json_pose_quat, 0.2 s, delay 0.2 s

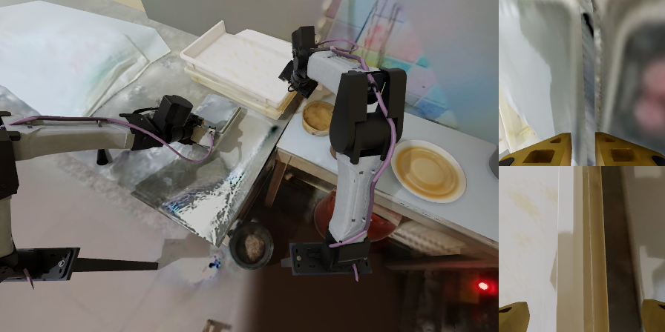R 574 -363 101, 60 -12 -79, -53 -80 -28, 70. L 425 -18 57, 67 -32 -67, -61 27 -74, 14. Camera -21 -177 615, 46 -1 -89, -2 -100 0
{"right": {"position": [0.574, -0.363, 0.101], "rotation": [0.046, -0.893, 0.312, -0.320], "gripper": 0.070}, "left": {"position": [0.425, -0.018, 0.057], "rotation": [0.215, -0.494, 0.768, -0.346], "gripper": 0.014}}

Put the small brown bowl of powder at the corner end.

{"right": {"position": [0.574, -0.362, 0.097], "rotation": [0.047, -0.895, 0.313, -0.315]}, "left": {"position": [0.434, -0.020, 0.072], "rotation": [0.244, -0.504, 0.747, -0.357], "gripper": 0.000}}
